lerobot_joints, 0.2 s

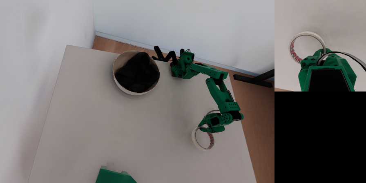R joints -7 44 -52 91 2, 284 36 61, 12 1 -99, -99 -11 -12, 6. Camera 354 -361 549, -37 22 -90, -3 97 25
{"j1.pos": -7.3, "j2.pos": 44.5, "j3.pos": -52.4, "j4.pos": 91.1, "j5.pos": 1.8, "grip.pos": 5}

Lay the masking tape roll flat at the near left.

{"j1.pos": -12.7, "j2.pos": 36.8, "j3.pos": -39.6, "j4.pos": 86.6, "j5.pos": 2.1, "grip.pos": 0}
